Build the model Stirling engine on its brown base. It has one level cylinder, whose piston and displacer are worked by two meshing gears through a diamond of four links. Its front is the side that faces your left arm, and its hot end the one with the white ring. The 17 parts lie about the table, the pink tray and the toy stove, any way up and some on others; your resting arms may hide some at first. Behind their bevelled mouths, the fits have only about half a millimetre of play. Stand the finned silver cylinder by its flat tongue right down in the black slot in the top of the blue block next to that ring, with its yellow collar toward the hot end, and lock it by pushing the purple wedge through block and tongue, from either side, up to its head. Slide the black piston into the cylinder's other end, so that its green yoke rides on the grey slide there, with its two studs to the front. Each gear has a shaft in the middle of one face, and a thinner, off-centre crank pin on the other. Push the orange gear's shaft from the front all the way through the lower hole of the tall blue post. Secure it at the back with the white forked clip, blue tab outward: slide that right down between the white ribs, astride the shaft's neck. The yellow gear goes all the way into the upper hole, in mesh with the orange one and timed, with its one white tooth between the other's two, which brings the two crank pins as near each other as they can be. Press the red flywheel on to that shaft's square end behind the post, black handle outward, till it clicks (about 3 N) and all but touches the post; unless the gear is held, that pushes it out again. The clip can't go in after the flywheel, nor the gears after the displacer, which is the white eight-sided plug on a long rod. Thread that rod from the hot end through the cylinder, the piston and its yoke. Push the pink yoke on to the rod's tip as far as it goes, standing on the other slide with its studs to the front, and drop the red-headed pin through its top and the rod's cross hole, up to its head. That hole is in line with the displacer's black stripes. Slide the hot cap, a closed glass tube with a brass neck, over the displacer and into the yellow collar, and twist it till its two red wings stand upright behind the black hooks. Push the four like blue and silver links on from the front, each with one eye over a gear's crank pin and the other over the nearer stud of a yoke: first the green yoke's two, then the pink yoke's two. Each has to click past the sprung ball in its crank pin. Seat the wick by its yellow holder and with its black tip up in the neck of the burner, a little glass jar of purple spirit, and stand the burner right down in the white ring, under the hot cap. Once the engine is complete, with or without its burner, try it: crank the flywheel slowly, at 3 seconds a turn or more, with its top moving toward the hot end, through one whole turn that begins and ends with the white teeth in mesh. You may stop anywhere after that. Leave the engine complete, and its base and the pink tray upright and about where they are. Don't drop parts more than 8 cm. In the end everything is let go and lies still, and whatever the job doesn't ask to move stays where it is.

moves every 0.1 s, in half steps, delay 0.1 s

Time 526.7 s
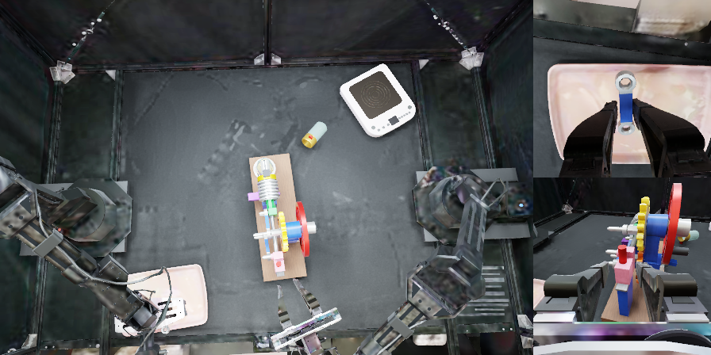C576 R514726245460522589592505540029 L444751223511597477402506479012

L568498464474508464490
L570500477478506463490
L571498485481504461490
L574496497485500459490
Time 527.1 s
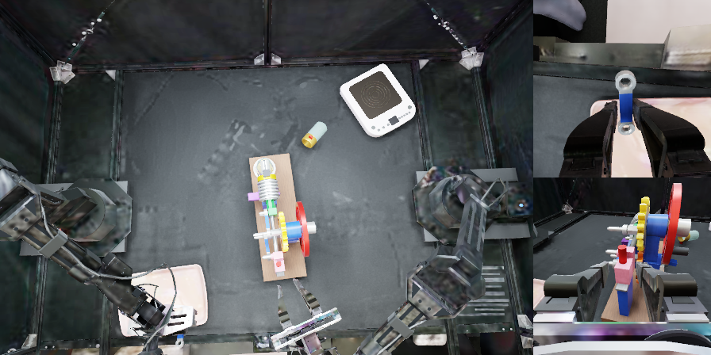C576 R514726245460522589592505540029 L455750216529587461404525484012

L576494505489498457490
L575492515493494455490
L573490523497494456490
L570488531501492454490
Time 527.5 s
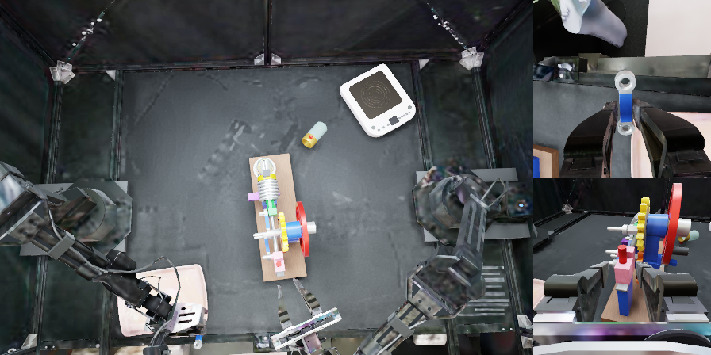C576 R514726245460522589592505540029 L467749216550574456414548483012

L568488539505492454490
L565484546509488456490
L561484554511486459490
L554480560513486459490
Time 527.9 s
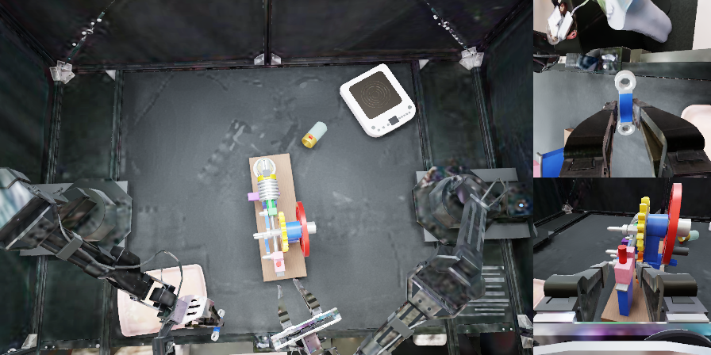C576 R514726245460522589592505540029 L478747222570559461431570484012

L550482563517484459490
L546478567519482461490
L542478569520482463490
L535478572522482465490
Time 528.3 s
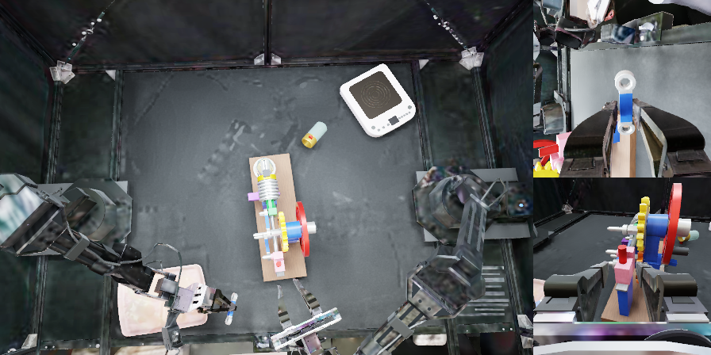C576 R514726245460522589592505540029 L485743232585544472451587488012

L531476572524480466490
L525476574526480468490
L521474574528480468490
L517472575528480470490
